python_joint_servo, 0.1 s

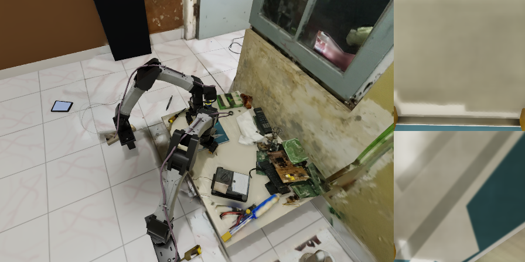R joints 41 139 116 -69 -6 6, 336 4 18, -10 6 -99, 56 -82 -11, 94. L joints -15 127 95 -55 15 -100, 402 157 13, -3 -25 -97, 100 -10 0, 88. Camera 55 -517 938, 26 54 -80, 90 -44 0
right.servo_j([0.712, 2.420, 2.028, -1.211, -0.105, 0.109])
right.gripper.move(0.094)
left.servo_j([-0.271, 2.224, 1.649, -0.963, 0.256, -1.748])
left.gripper.move(0.088)

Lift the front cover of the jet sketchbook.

right.servo_j([0.725, 2.443, 2.089, -1.217, -0.113, 0.120])
left.servo_j([-0.269, 2.222, 1.638, -0.953, 0.254, -1.747])
